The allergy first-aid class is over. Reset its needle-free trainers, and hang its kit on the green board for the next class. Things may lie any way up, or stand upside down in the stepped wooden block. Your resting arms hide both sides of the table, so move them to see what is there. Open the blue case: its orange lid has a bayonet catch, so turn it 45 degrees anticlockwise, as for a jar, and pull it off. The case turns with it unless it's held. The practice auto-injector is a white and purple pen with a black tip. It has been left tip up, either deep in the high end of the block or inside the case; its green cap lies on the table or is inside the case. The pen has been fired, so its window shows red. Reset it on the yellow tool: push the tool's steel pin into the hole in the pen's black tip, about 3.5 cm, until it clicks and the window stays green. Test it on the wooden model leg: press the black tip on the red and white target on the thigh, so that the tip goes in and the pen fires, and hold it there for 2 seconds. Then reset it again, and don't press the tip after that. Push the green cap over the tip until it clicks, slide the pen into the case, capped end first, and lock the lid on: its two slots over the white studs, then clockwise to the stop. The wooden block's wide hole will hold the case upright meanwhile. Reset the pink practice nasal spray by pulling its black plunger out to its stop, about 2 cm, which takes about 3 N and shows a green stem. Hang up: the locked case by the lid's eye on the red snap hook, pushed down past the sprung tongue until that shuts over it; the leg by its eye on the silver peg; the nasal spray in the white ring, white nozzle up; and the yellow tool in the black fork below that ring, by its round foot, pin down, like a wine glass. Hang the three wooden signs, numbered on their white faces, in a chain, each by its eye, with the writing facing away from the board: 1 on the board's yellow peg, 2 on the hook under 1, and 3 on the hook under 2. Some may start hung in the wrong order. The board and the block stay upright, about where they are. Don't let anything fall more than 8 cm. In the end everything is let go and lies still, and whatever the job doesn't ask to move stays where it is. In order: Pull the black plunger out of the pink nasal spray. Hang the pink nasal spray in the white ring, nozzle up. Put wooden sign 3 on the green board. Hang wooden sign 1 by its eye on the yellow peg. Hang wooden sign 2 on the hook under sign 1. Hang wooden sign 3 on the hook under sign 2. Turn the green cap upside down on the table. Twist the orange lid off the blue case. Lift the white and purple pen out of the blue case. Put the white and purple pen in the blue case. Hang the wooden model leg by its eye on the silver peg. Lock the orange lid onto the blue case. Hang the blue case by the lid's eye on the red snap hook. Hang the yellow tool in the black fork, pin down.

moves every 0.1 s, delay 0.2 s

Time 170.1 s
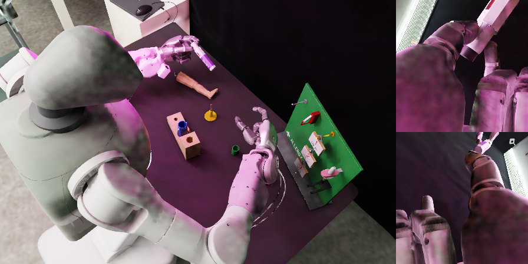C559 R540739415448528580416498446063e512709295 L496718472570457443570522568015e379731437

R458473557511493507500e500506547
R466478541508494505500e499502536
R479486524505496502500e499501521
R492495509e499500508
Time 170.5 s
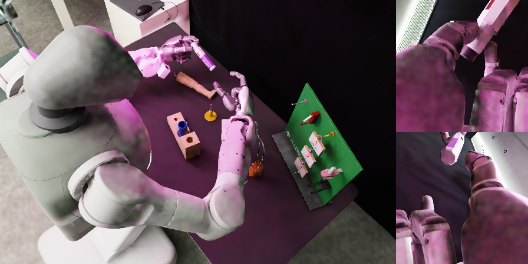C559 R521727442436505577423499436063e512713316 L496718472570457443570522568015e379731437

hold
hold
hold
hold
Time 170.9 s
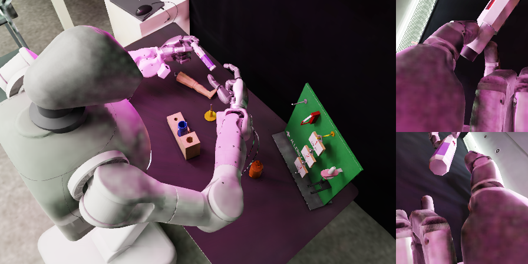C559 R518725446434502575425500434063e512714320 L496718472570457443570522568015e379731437

R498500503498500502489
R496499506497499503489
R494499507498498502500
R495500506498499502500
R495500506498499502500
